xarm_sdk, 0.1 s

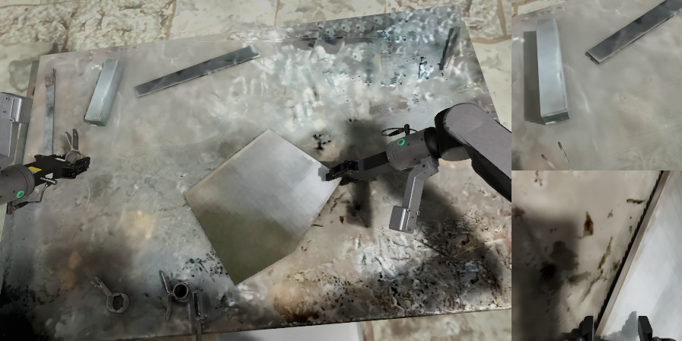R 419 -144 25, 7 67 -74, 8 74 67, 36. L 489 404 102, 57 -22 -79, -37 -93 0, 37. Camera 134 -9 820, 37 5 -93, -7 -99 -8
right.set_servo_cartesian([418.9, -143.9, 25.3, 138.0, -0.3, 173.9])
right.set_gripper_position(438)
left.set_servo_cartesian([489.5, 404.2, 101.8, -179.6, -37.9, -21.8])
left.set_gripper_position(442)

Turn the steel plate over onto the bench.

right.set_servo_cartesian([418.7, -148.2, 31.4, 138.9, 0.0, 173.9])
right.set_gripper_position(459)
left.set_servo_cartesian([489.4, 404.0, 101.7, -179.6, -37.9, -21.7])
left.set_gripper_position(0)
